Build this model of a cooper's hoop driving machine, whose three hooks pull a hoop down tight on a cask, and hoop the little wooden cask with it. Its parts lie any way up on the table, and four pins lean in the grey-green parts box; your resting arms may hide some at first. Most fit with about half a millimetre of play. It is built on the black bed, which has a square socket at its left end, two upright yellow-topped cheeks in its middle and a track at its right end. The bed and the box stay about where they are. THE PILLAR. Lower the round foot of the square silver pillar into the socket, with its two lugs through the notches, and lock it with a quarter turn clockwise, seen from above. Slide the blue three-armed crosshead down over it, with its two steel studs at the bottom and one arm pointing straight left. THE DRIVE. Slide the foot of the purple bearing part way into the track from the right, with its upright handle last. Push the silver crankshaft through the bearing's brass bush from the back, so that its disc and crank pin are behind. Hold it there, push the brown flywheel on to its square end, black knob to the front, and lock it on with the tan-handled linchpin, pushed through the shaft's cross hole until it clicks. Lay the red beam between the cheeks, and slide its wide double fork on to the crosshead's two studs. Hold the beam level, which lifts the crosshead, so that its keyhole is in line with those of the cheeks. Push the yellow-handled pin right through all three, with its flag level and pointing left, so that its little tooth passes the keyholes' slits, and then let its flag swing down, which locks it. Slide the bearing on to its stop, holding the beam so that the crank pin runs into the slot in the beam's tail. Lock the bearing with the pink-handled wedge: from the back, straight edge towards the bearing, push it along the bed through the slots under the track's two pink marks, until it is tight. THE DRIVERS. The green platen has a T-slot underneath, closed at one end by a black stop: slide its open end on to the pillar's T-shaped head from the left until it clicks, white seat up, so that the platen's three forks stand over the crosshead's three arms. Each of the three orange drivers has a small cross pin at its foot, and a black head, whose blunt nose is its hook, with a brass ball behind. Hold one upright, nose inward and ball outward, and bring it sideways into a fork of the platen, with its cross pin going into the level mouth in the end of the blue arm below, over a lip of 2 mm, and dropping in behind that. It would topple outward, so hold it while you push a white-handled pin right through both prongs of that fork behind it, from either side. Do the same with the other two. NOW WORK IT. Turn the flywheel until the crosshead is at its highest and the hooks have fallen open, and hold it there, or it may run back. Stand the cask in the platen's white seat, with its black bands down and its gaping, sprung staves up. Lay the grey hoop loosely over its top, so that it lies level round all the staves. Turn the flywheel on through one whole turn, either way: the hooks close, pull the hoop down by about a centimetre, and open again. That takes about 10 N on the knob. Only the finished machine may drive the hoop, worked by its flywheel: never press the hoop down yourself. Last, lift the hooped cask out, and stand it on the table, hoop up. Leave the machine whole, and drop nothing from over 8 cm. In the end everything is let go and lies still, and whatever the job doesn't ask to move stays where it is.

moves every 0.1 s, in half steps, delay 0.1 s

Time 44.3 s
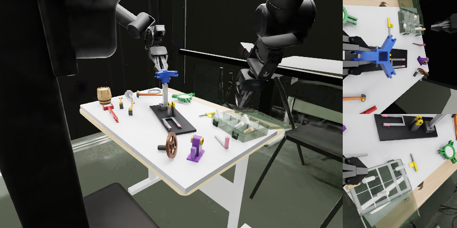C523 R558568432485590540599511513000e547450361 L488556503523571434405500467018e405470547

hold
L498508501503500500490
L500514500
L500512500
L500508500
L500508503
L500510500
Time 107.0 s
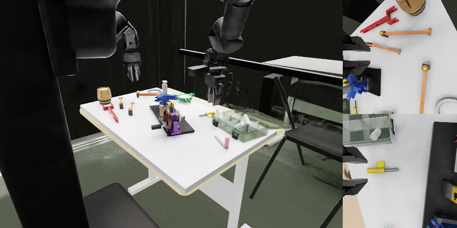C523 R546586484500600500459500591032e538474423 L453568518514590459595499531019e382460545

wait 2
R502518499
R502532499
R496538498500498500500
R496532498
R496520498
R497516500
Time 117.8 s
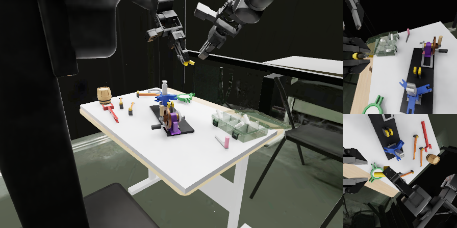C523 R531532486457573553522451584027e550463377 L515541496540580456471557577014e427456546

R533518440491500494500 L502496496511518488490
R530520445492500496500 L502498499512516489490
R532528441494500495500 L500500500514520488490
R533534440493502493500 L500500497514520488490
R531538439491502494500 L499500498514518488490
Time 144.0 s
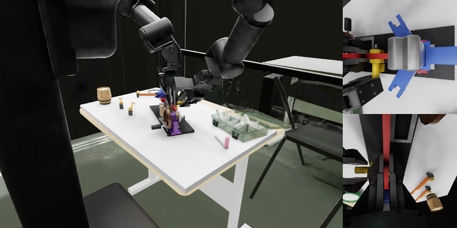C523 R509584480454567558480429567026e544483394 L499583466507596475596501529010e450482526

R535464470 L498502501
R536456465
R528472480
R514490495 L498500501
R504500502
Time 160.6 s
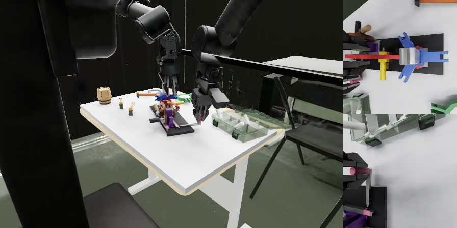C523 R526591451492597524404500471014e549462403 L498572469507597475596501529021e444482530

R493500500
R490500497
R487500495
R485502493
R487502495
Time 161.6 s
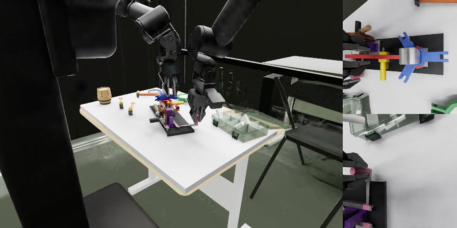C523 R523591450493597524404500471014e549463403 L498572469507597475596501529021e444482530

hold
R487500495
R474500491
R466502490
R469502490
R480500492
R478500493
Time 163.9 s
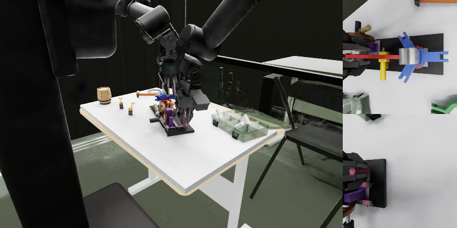C523 R510591446493597524404500471014e548465404 L498572469507597475596501529021e444482530

R488500496
R488500496
R485500496
R488502496
R488502496
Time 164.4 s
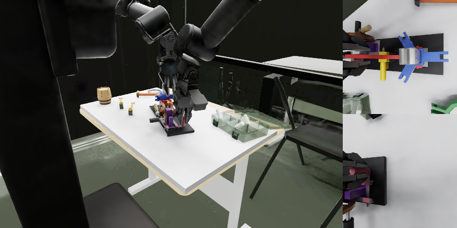C523 R509591446494597524404501471014e548466404 L498572469507597475596501529021e444481531

R489502495
R490500497
R490500497
R490502497
R490502497
R490500497
R490500497
R490502497
R490502497
R490500497
R490500497
R490500497500498503514 L503476515503502500500
R490500497500498503513 L506452530506504501500
R490502497498500501511 L517448549507506500500
L523454557509506499500
L520464557510504500500
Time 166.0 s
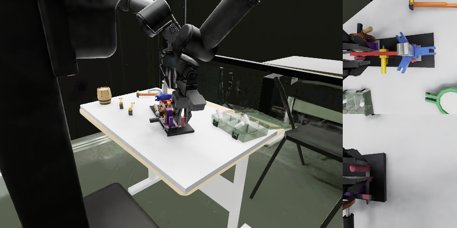C523 R508591445493597523404500471026e548466404 L500564475505597478597500526021e445475533

R503488498 L522478558508506501518
R504476495 L527490566510506500518
R504470495 L527494569510504500513
R506464491 L526506565508506501500
R506456488 L528516568510506503500
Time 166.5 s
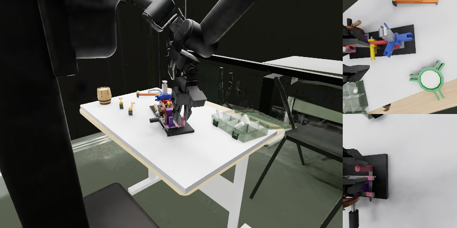C523 R508587445493597523404500471026e549463403 L507559490504599485598499520038e446466536

R506454491 L525520566510504503500
R505472497 L524530559508504501500
R506490501 L523540557508506501500
R504500499 L520542552510506503500
R504500499 L515548546510504503500
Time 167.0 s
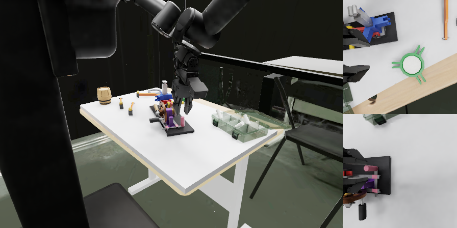C523 R508580443493597523404500471026e550458400 L514566505502600492599499515039e448465534

R504500499 L513550535507504503500
R504500499 L505548528505504504500e524510478
R504500499 L503538522505504504500e523504481
L504530519507504503500
L503526515
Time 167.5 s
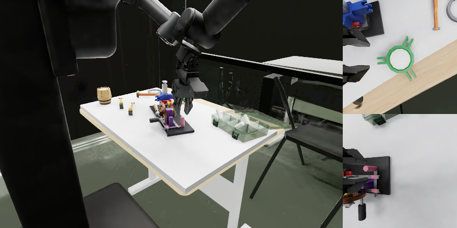C523 R508580443493597523404500471026e550458400 L517576512500600498599500512039e453468530

L499526508
L499520508503502500500
L499518506
L500518503
L499518506501502502500e512502489
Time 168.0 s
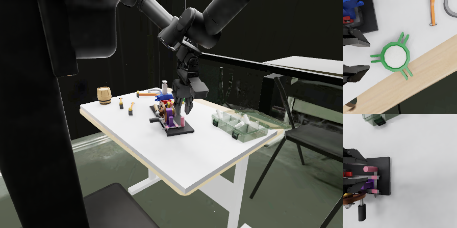C523 R508580443493597523404500471026e550458400 L518580514500600500599500510039e454471528

L498516504e512502489
L499508506
L498504504
hold
hold
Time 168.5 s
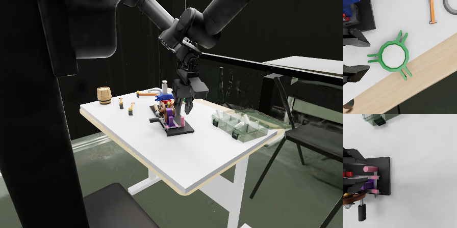C523 R508580443493597523404500471026e550458400 L518582515500600500600500510039e456472526

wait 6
L503518500501496502500
L506536501501490502500
L506544498500488500500
L506542498499486498500
L506534498500488500500
L503526498500492500500
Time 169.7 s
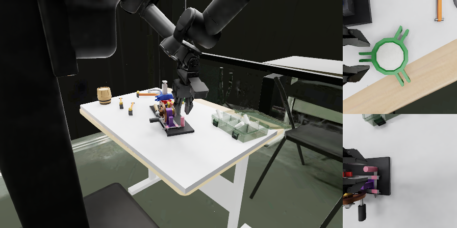C523 R508580443493597523404500471026e550458400 L519591515499600501598500518039e457478521

L503512498500496500461
L502504499498498501461
L503498498497498500473
L502498499499498498479
L502498499500498500479
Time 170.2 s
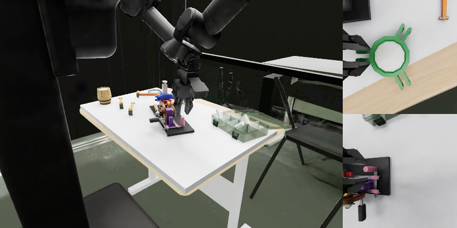C523 R508580443493597523404500471026e550458400 L519594515499600501598501520022e458481519

L502498499500500500479
L502486499
L500474500
L503456505
L503444505
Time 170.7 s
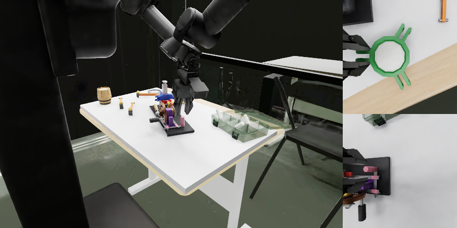C523 R508580443493597523404500471026e550458400 L519591515499600501598501519022e457479521

L503438500499484498490
L499440496499468498490
L499442491499464498490
L498442490499466498490e487490516
L495442489499466498490e484496516
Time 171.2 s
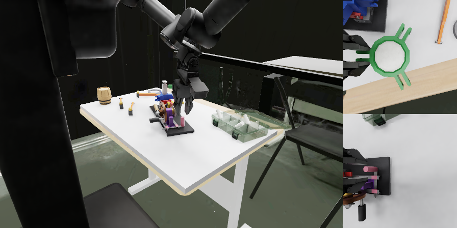C523 R508580443493597523404500471026e550458400 L517578514499600501592501540022e456472526

L491444484497464500490
L489446481497464500490
L489448481499466498490
L485450479499466498490
L482452478499464498490
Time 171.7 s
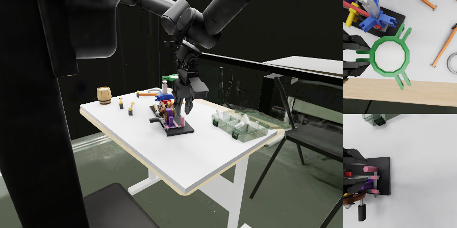C523 R508580443493597523404500471026e550458400 L514566512499600501577500564022e453471529

L480454475496464498490
L479458471496466498490
L475464468497464500490
L477464475497464500490
L478478476499464498490
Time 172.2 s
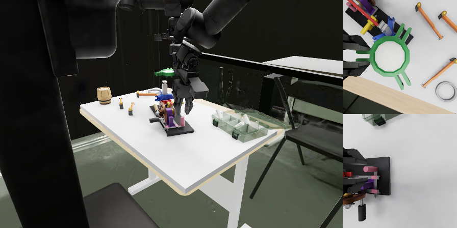C523 R508580443493597523404500471026e550458400 L507556505499600500552500585022e451474529

L479492478500466500490
L478504479498470501490
L485506486497482502490e494472516
L492510496498490501490e502460516
L496506505503492500490
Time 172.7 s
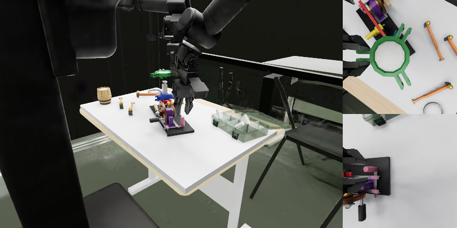C523 R508580443493597523404500471026e550458400 L503555499499600498532502595022e449475531

L496512501501490502490
L498512497500488500490
L495514493500488500490e499488506
L494512495500492500490e500484507
L497502502
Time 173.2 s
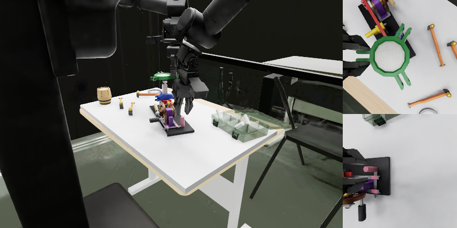C523 R508580443493597523404500471026e550458400 L502559499500600499523501597022e449472532

hold
hold
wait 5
L500506497497498502490
L503514493496498505490
L502512496
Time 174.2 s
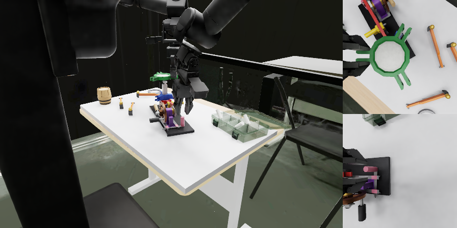C523 R508580443493597523404500471026e550458400 L502559499499600498522502598022e449470532

L501506494
L499502496
L501502492e504490499
L502502489e506488498
L503500490
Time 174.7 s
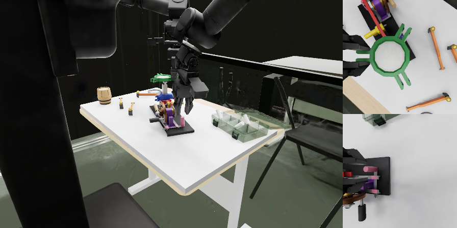C523 R508580443493597523404500471026e550458400 L502560497498600498521503598022e451471531

L503500490
L504500492
L504500492
L504502495
hold
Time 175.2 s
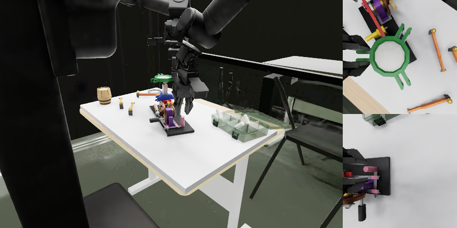C523 R508580443493597523404500471026e550458400 L503560495497600498522503598022e452470530

hold
hold
hold
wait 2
L501500494
L502500489
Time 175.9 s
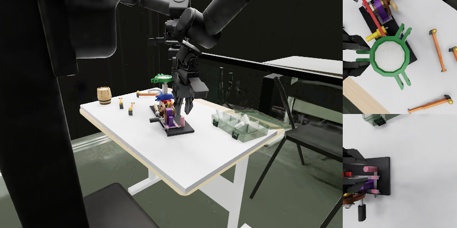C523 R508580443493597523404500471026e550458400 L503560495498600498522502598022e452470530

L503500483
L504500485502500499490
L502500486
L501500484
L503500480
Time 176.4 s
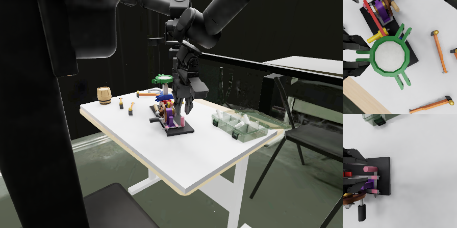C523 R508580443493597523404500471026e550458400 L504560492498600500522500598022e454470528

L504500478
L500500490500502500490
L496500505500504500490
L496500508
L497500507
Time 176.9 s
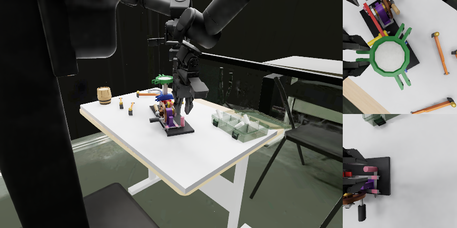C523 R508580443493597523404500471026e551457399 L504560490498600500523501597022e455470527

hold
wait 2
R488472501506502501500 L498500501500502500514
R476446505511504502500 L498500501500502500512
R456440511512506504500 L500498500500500500511
R446448516512506504500
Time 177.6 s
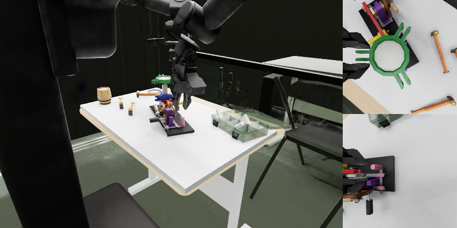C523 R507575443493596527404501472026e551455396 L504560491498600500524500597030e454470528

R446458516512504504500
R439472518512504504510 L500488500
R430482522512506504510 L500476500
R425488521511504505507 L501470502
R426498523511502505500 L503462500
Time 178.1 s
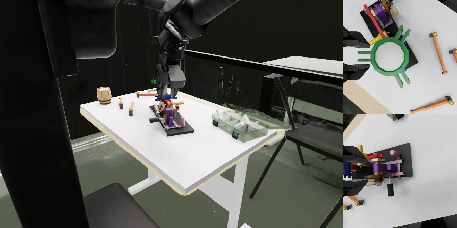C523 R494566448494592538402503478034e551457396 L504558491498600500524501597033e454469528

R425504526511504505500 L503454500
R427508525509504506500 L504452502
R432516528511504505500e475554545 L504472502
R434522532512504504500e471558545 L504490502
R435524526511504505500
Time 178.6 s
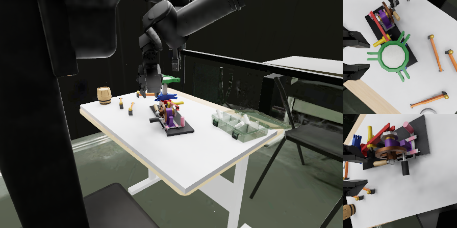C523 R476567457494587549401502483035e546471406 L504549491498600500524501597033e454464530

R436528528511504505500
R439534531511504505500
R441536532511504505500
R449538531511504505500
R458538530508504504500
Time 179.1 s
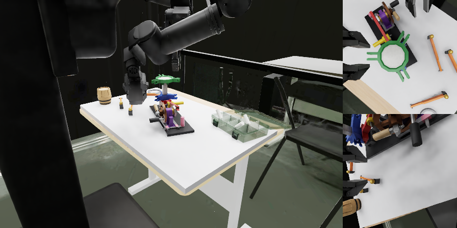C523 R462575465493581558401500487035e537486412 L504549491498600500524501597033e454464530

R464536525507504503500
R469528522507504503500e469544490
R476524515505502504500e476540483
R484520512
R491518511503502500500
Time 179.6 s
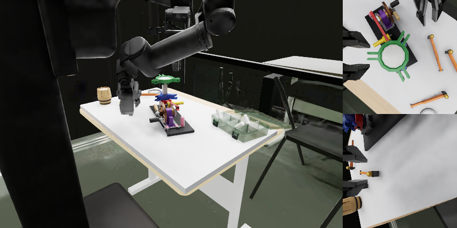C523 R455583471493578563401499490035e530496412 L504549491498600500524501597033e454464530

R488512511504502502500
R489510508e487522482
R489510508501500502500e488522479
R493512507501502502500 Le503490500
R490512507504502502500 Le503490500
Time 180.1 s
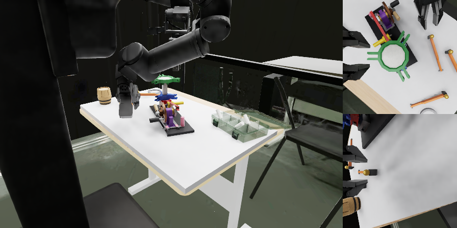C523 R453586473493576564400498491035e527500410 L504549491498600500524501597033e454464530

R493506505
R493502500
R496500501
R496500501
R496500501
R494498499
R494498499
R496498501
R496498501
R496498501
R496498501
R496498501
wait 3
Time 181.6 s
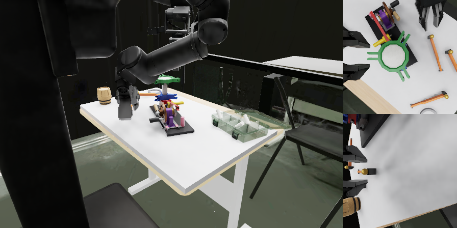C523 R453587474493575566400498491035e525502410 L504549491498600500524501597033e453462531

R497520517 L485484518
R495542535499500498500 L471468535
R498540536 L459480553
R498530526 L457498557
R500524517500500497500e479522488 L460506550
R501514509500500497465e486520480 L459514546e455496527
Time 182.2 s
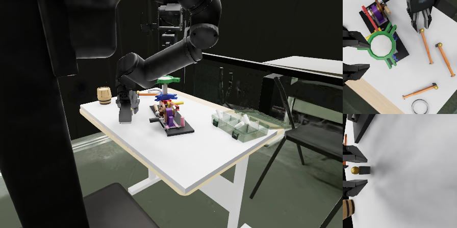C523 R451594481493575566400499491035e520505413 L496546501498600500524500597033e445460537

R503506500500502500465 L457522547e454496525
R504502499500502500477 L456522553
R504502499500500500483 L459526549
R506502501500500500483 L457530547
R507502500499500498483e497510478 L458530544
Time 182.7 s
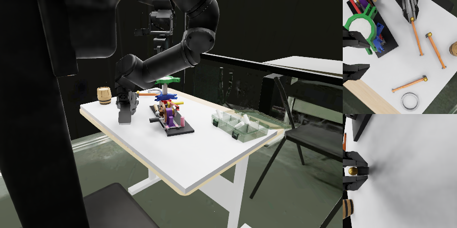C523 R450595481493575566400499491018e518507410 L486552514499600500524500597033e433461543

R507502500e495512476 L458530544e459498514
R503502498 L459532546e460494513
R502502496 L459532549
R503494498 L459532546
R503484498 L456536546
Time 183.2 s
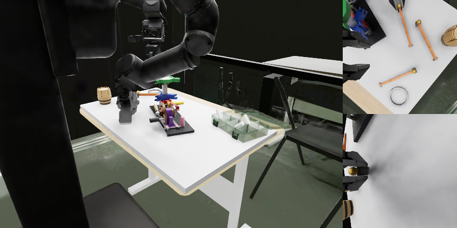C523 R451595481493575566400499491018e518509407 L477560526499600500524500597033e423462546

R506480501e507500485 L458534542
R506466501e511496485 L458534542
R504452499 L456534546
R505438504498510514490 L486498512496500491500
R513432505495518523490 L522460472492502481500
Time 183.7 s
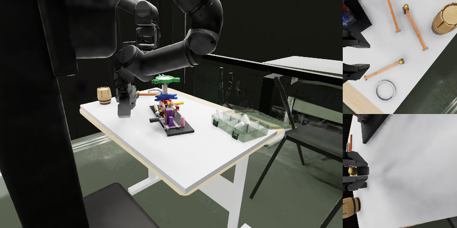C523 R451588481493576565400499491018e520508406 L468568536499600500525500597033e414463548

R519428506492522527490 L551428451490504473500
R520424508491522529490 L559416451490504468500
R524424510491522529490 L561412447489504466492
R525424512492522527490 L561412447489504466492
R529426509491522529490 L564414445491504467494
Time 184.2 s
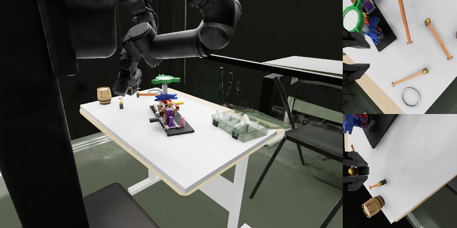C523 R454569481484579559405472512018e529502399 L479550524524596489529504596029e404458549

R529426509490522527490e534466486 L565416447491504467500
R532426511488524525490e534466489 L567420443490504465500
R532426511488522525490 L570424443490504465500
R532438511491520521490 L564444448492504471500
R530450511493518517490 L558462457494502477500
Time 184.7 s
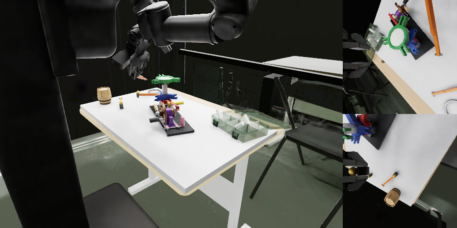C523 R458552482475580554418453532018e535496395 L495532511549585481533503594026e401456549

R527456508492516516490 L553470458495502479500
R521472505496510508490 L532480475496502488500
R525464507494512512490 L534494476496502488500
R529450506488518521490 L554500469495502482500
R531456512493514515490 L540504474495500486500
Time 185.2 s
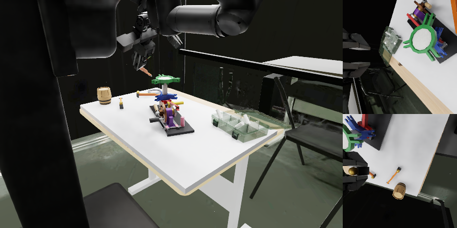C523 R463543483470581551430445546018e538493392 L507525502562575476535501594026e405458549

R531456510492514513490e518472495 L513506491
R537448508485520520490e521466492
R532460511493514510490
R534462510493514510490
R537452508485518520490
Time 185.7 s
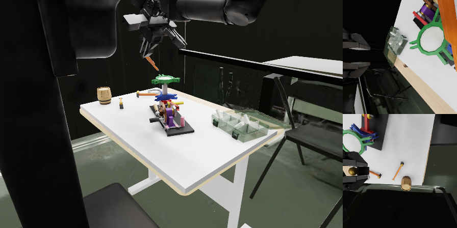C523 R470530485463580547448441561018e542487390 L512526498566571474535501594026e407460549

R535462512492514513490
R541464513491516511490
R546456509482520520490
R541468513491516511490
R541470513490516510490
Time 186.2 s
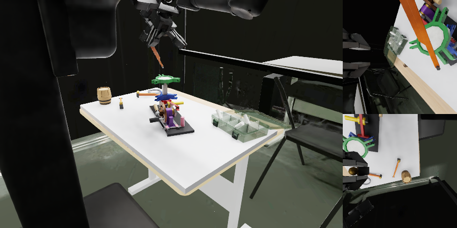C523 R478520487456579543467442575018e544483389 L512526498566571475535501594026e407460549

R547460511481518518490
R565452520481524521490e514468500
R570456519481524521490e514466500
R548474513490514510490
R522492507497506500490
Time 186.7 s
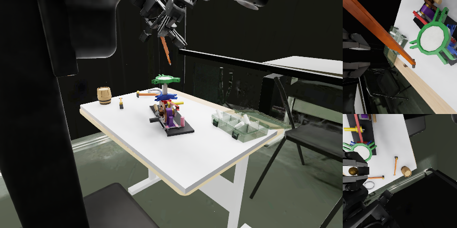C523 R489510490449578537489451587018e546479389 L512525499566571475535501594026e407460549

R507498503
R504498502
R504498502
R504498502
R504498502
R504498502
R504498502
R504498502
R504498502
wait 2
R521502481498506504490
R537504459493510510490
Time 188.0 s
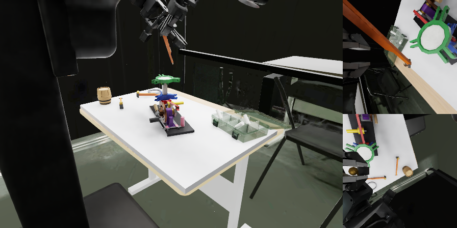C523 R491510490450578537490452587018e546478389 L513525499566571475535500594026e407460549

R547510445486512512490
R545514442486512512490 L503498505
R541512447488510511490 L503498505
R545514453488510511490e500476451 L502498503
R553516458486510512490e499476457 L502498503
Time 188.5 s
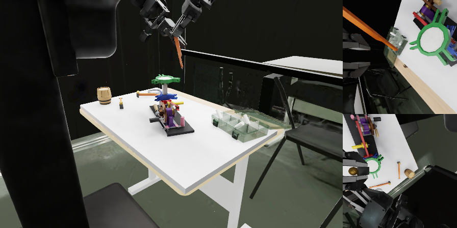C523 R503511478447576536504459591018e546474373 L512526498566571474536501593026e407460549

R560518460485512510490 L503498505
R560520475485512513490 L503498505
R565520488485512513490 L503498505
R563522495486512512490 L503498505
R542518524485510513490 L503498505
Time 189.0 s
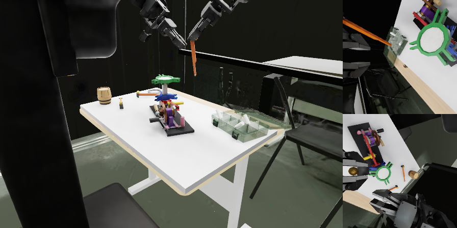C523 R520514472443575534518471594018e546472369 L512526498566571474535501594026e407460549

R526518550483510514490 L502498503
R514516558486508512490 L501498502
R499514557486510512490
R485510555488508511490e505500560
R477508548490506510490e504496554
